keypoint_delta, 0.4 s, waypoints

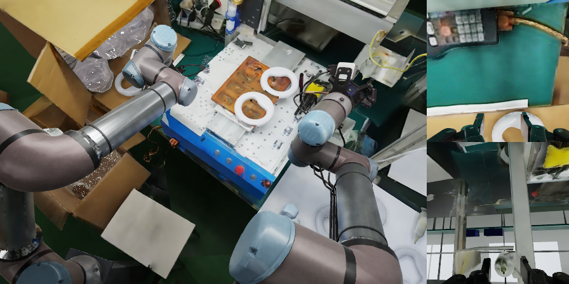R 444 635 492, 67 24 70, -72 -1 69, 40. L -229 860 664, -28 93 24, -66 -1 -75, 49. Camera 994, 0 91 41, 100 0 0

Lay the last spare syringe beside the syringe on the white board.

R518500517497500503503500497 L500500500503500503497500497
